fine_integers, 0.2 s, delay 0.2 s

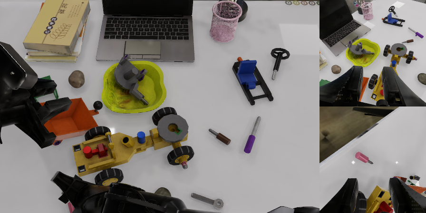R 221 121 85, 34 51 -79, 36 71 61, 41. L 328 135 286, 61 -55 -57, -74 -65 -16, 24. Camera 6 -37 726, 56 -1 -83, -1 -100 0
22060,12050,8459,6830,27033,8914,4057,32832,13452,28601,23068,-11631,13042,2410

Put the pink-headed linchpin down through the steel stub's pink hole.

21354,12788,7134,2425,27279,6208,3974,32828,13427,28589,23064,-11649,13043,2358
